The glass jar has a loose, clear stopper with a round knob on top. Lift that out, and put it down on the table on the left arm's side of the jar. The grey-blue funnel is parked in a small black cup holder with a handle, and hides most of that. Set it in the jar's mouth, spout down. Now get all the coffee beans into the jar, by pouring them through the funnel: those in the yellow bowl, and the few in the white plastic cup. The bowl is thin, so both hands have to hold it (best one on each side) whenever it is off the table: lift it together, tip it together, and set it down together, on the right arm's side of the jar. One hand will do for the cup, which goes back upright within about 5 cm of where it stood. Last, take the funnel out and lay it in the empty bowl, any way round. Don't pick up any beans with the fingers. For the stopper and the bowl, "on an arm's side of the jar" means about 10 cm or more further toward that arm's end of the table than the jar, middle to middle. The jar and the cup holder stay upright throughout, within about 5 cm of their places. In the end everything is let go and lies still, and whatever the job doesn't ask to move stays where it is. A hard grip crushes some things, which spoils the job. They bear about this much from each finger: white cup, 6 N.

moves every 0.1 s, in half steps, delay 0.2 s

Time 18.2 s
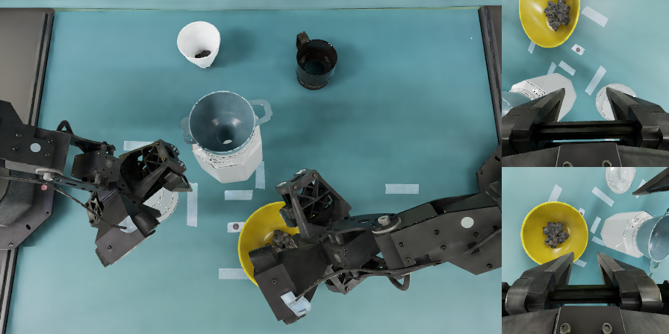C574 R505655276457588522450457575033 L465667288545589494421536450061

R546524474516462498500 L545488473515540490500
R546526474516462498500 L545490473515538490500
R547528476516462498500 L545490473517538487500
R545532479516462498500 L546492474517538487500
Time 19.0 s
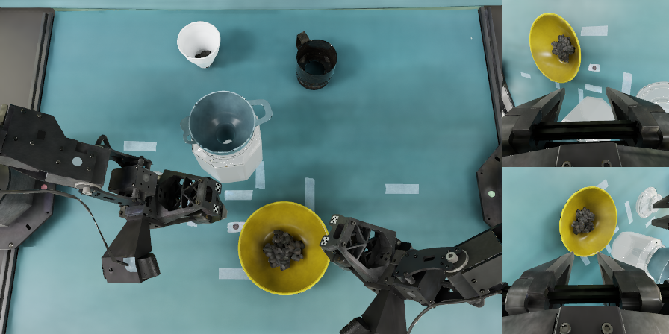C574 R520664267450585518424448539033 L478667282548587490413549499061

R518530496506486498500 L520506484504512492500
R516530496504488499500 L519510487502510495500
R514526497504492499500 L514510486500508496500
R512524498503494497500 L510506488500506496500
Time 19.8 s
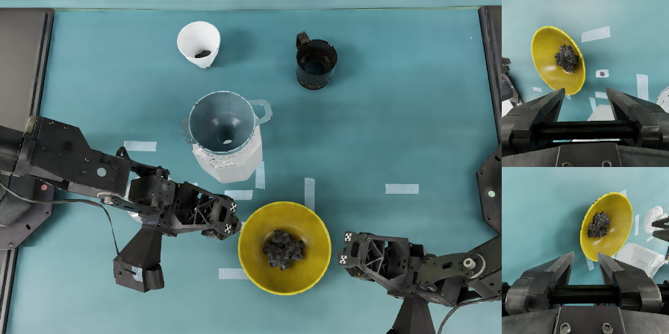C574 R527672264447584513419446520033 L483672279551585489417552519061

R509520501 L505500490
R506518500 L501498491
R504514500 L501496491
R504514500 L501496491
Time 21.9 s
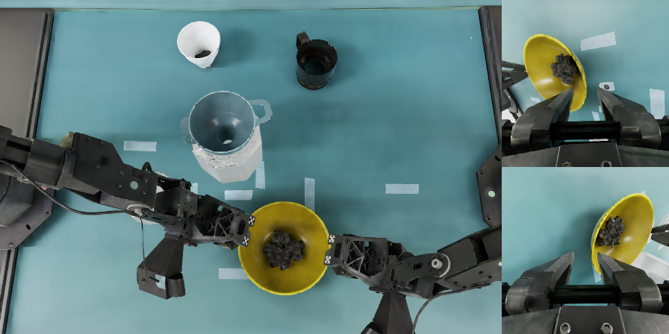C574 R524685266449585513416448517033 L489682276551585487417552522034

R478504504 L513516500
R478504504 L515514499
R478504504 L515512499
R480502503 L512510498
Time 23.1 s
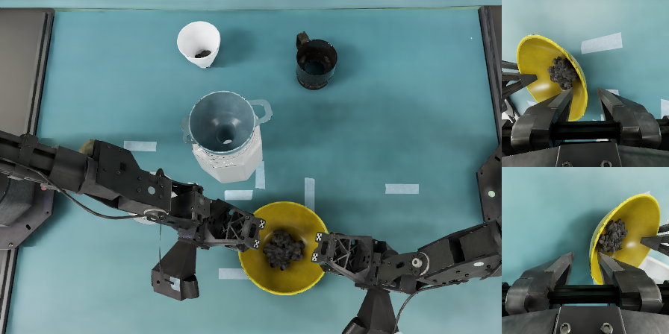C574 R520690267449585513417447517033 L493687276551585487418552521034

hold
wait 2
R499498498500500500466 L501500502500500500466
R499498498500500500466 L501500502500500500466
R500498500502500499480 L499502503500500500479
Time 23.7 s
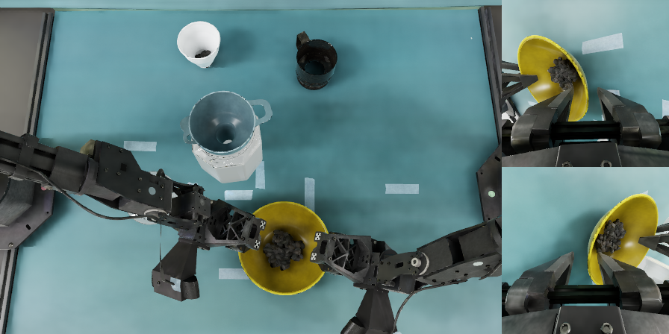C574 R519689267449585513417447518026 L493687276551585487418553522027

L499502503
hold
hold
hold
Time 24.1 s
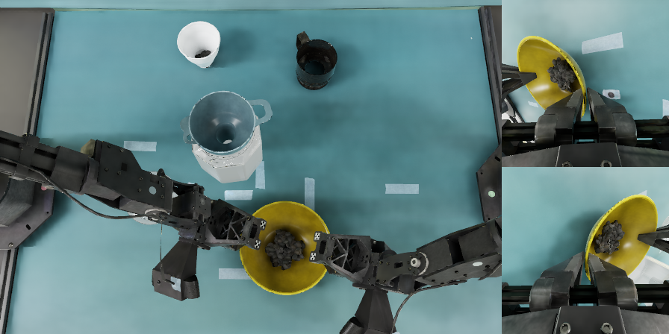C574 R519689267449585514417447518002 L493687276551585487418553522002

hold
R500488500498498501498 L498490501
R496476501 L498478501498500501498
R496450501492500503498 L496450501494500502498
R494428502489502504498 L497428503490500502498
R491406505485504506498 L491402505486500503498
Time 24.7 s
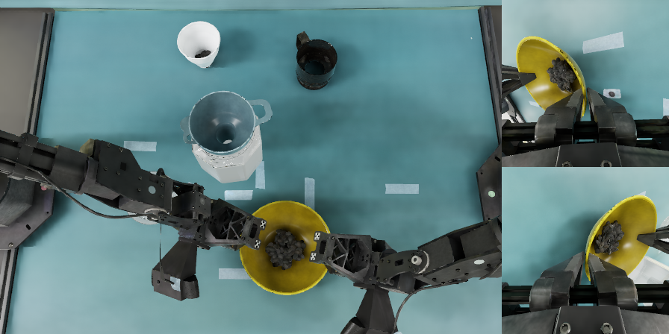C574 R519687267449585513417447517002 L493685276551585487418553522002

R485390506481504507498 L487388505482498504498
R475386507475504507498 L477382506479498506498
R466384511471504509498 L469382509475498507498
R454394513467506510498 L455392512471500509498
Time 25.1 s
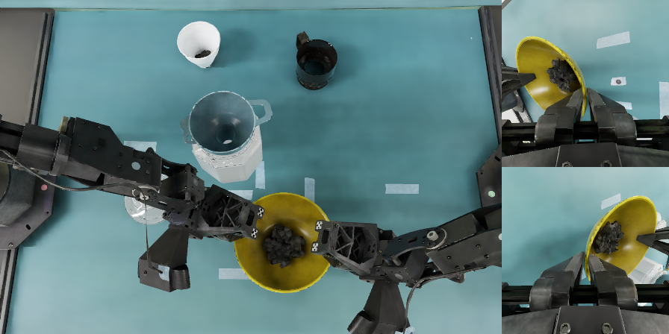C574 R518672267447585506417447520002 L491670276549585480417552518002

R443400513466506511498 L448396515469498507498
R459434509475506507498 L463432509478498504498
R478466504485506506498 L483464506488498502498
R489486500492504503498 L496484501
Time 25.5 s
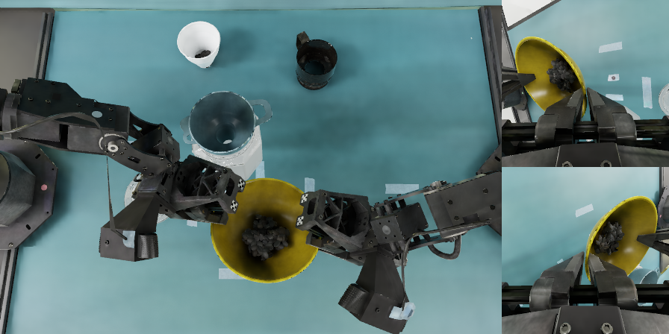C574 R511656269444583494419448527002 L485655278545583468414550511002

R492490501 L499488503
R494492502 L500490504
R494492502 L500490504
R494492502 L501492504
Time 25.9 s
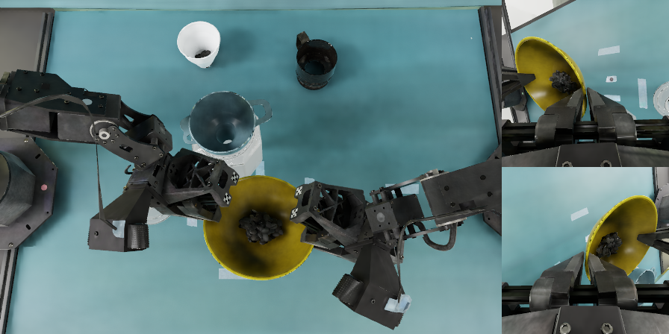C574 R509653269444582491420448530002 L483652278544582465414550509002

R496494501 L501494502
R497496499 L503494501
L503496501
R498496501 L503496501
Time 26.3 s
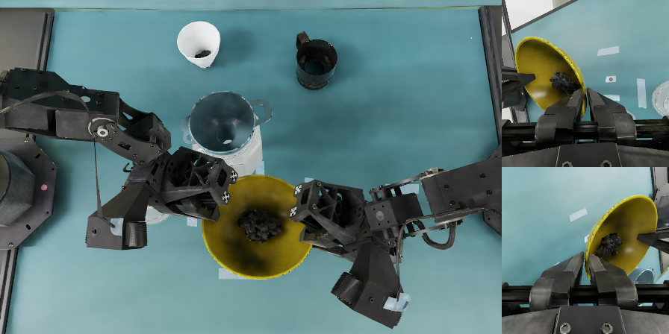C574 R509652269443582490420448531002 L483651278544582464413549508002

hold
L503498503
L503498503
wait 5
R478490498492500503498 L482488498492500501498
R460480496482500504498 L462478495484498502498
R435472498475500507498 L439472497474500505498
R423472501469500507498 L426472502467500508498
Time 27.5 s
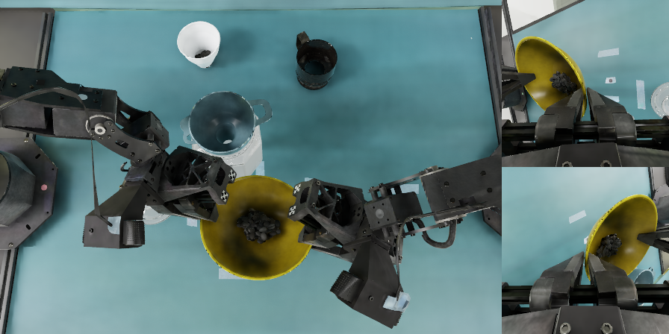C574 R507650268442581488421449534002 L481649278544582462413549506002

R427474504465502509498 L429472505464500511498
R434476505463500509498 L436474507464500511498
R448480509461500510498 L450478510462498512498
R457482512460500508498 L461482515459498511498
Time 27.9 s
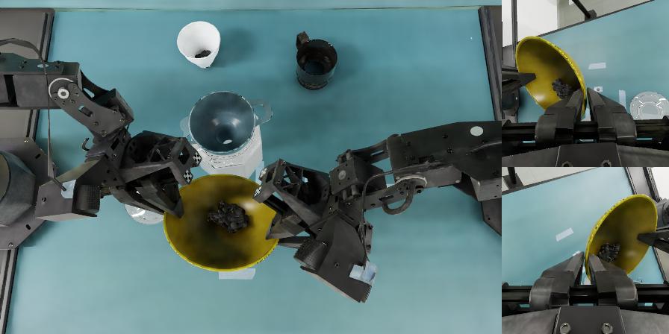C574 R496644269438574474424452542002 L470643278540575448411545497002

R470482522459502509498 L474482522459500511498
R480484527460502506498 L484482527461500510498
R488492519469502503498 L494490524469500507498
R496496518475502503498 L501496521475500507498
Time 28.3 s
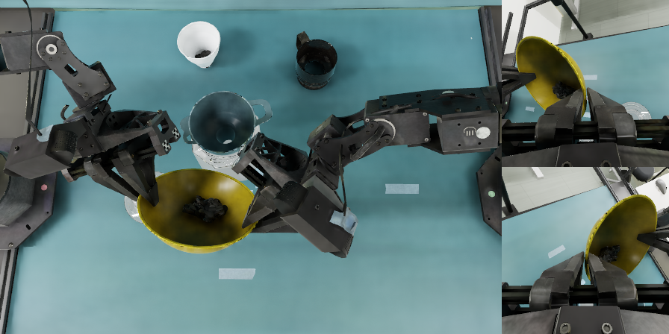C574 R490639271434564460426456551002 L464639281537566435409539488002

R502500516479500501498 L506498515479502506498
R504504516484500502498 L508500516481502505498
R504506516485500501498 L508502516484500504498
R503506514485500501498 L507502514485500506498
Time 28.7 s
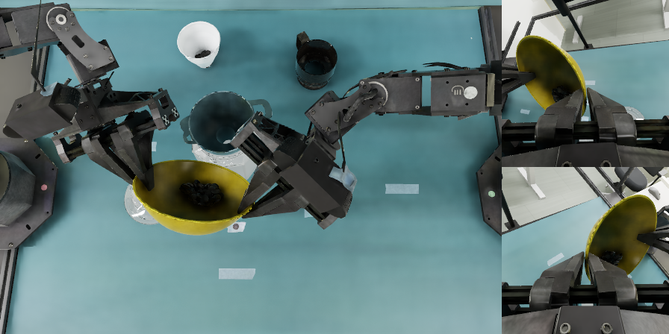C574 R489636275432555452428462558002 L463636285535557426407534483002

R503506514485500501498 L509502514485500506498
R503508514487500500498 L507504514484500504498
R502508510489500500498 L508504510488500502498
R502510506491500499498 L508506504490500502498
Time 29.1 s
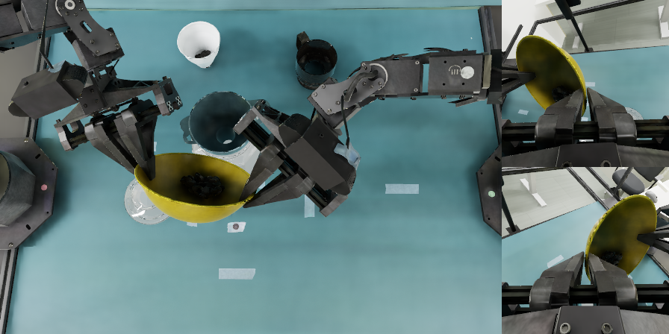C574 R489635279431550448429465560002 L463635289534552422407530480002

R502512499 L506506500492500503498
R500512500 L506508498494502502498
R499512498 L506508498
R499512498 L506508498
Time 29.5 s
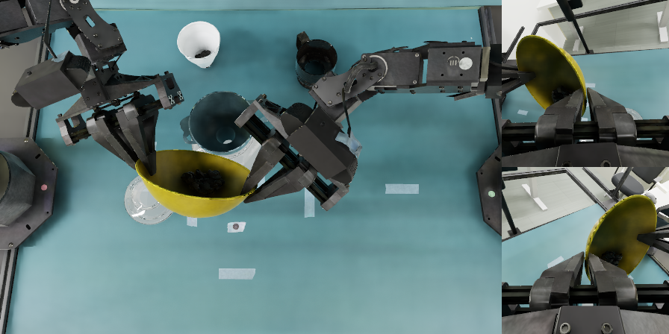C574 R489634280431548446429466561002 L463635290533550420407529480002

R500512500 L506508498
R500512500 L505508496
R500514500 L505508496
R500512500 L506508498
R500512500 L505508496
R499512498 L505508496
R501514497 L505508496
R500514500 L505508496
R500512506496500500498 L506508504492500503498
R502512512491500499498 L506506511490500502498
R502510523489500500498 L508508521486500503498
R502512529487500500498 L508508527486500503498
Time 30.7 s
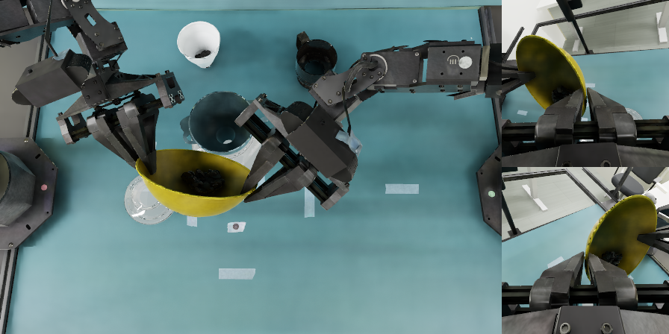C574 R489634280431548446429466562002 L464634290533550420407529480002

R501514532487500500498 L507508530486500503498
R501512532487500500498 L509506529484500504498
R501512532485500501498 L509506529484500504498
R502508529485500501498 L507506525484500504498
